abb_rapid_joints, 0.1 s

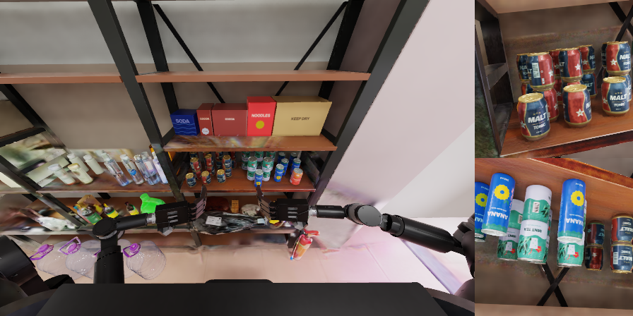R joints 151 -15 -164 -121 -56 -19 46, 482 -217 129, 95 -19 -25, -29 -85 -44, 114, tips -112 -40 144, -161 -173 131, -136 -196 131, -110 -215 123. L joints -72 -86 -145 119 -92 -103 -23, 471 287 123, 90 35 -24, 43 -79 43, 114, tips -111 41 144, -160 174 130, -136 197 129, -109 215 122. Torso joints 191. Base. Camera 37 1 720, 81 0 -58, 0 -100 -1
T_ROB_R: MoveAbsJ [150.9,-15.1,-164.0,-120.8,-55.7,-18.8,46.4], vmax, fine, tool0;
T_ROB_R: g_MoveTo 114.0;
T_ROB_R: Set_thumb [-111.5,-40.4,144.3];
T_ROB_R: Set_index [-161.1,-173.0,130.6];
T_ROB_R: Set_middle [-136.4,-195.9,130.5];
T_ROB_R: Set_ring [-110.0,-215.2,122.5];
T_ROB_L: MoveAbsJ [-72.1,-85.8,-144.9,119.3,-92.2,-102.7,-22.7], vmax, fine, tool0;
T_ROB_L: g_MoveTo 114.0;
T_ROB_L: Set_thumb [-111.4,41.3,144.2];
T_ROB_L: Set_index [-160.4,173.9,129.9];
T_ROB_L: Set_middle [-135.9,196.7,129.5];
T_ROB_L: Set_ring [-108.9,215.1,121.6];
Set_torso [191.1];
Set_base [0.0,0.0,0.0];

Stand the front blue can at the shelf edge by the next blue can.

T_ROB_R: Set_thumb [-111.7,-40.5,144.2];
T_ROB_R: Set_index [-160.7,-172.6,130.9];
T_ROB_R: Set_middle [-135.7,-195.1,130.9];
T_ROB_R: Set_ring [-110.0,-215.1,122.6];
T_ROB_L: Set_thumb [-111.7,41.3,144.2];
T_ROB_L: Set_middle [-135.4,196.2,129.8];
T_ROB_L: Set_ring [-108.7,214.9,121.7];
Set_base [10.2,-0.1,0.0];
